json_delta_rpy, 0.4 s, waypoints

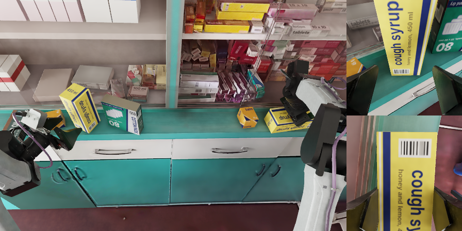R 510 -482 949, 18 -66 -73, -98 -18 -8, 69. L 448 343 975, 87 -49 -1, -49 -87 0, 86. Camera -8 14 1591, 63 -4 -78, -2 -100 3

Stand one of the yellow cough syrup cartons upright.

{"right": {"position": {"x": 3.8, "y": -1.2, "z": 17.2}, "rotation": {"roll": -1.2, "pitch": -2.0, "yaw": 0.1}, "grip": 0.74}, "left": {"grip": 1.00}}
